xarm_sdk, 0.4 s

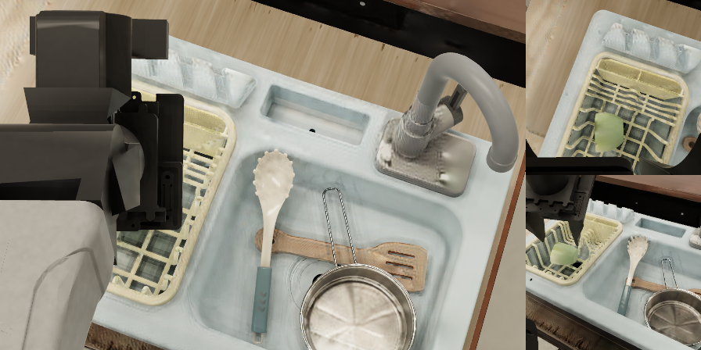R 206 84 117, 37 19 -91, 35 -94 -5, 58. Camera 53 -97 767, 32 12 -94, 34 -94 0
arm.set_servo_cartesian([205.8, 84.1, 116.9, -176.7, -24.0, 18.9])
arm.set_gripper_position(670)

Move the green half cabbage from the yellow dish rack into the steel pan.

arm.set_servo_cartesian([213.6, 91.0, 90.8, -174.6, -26.8, 20.7])
arm.set_gripper_position(662)
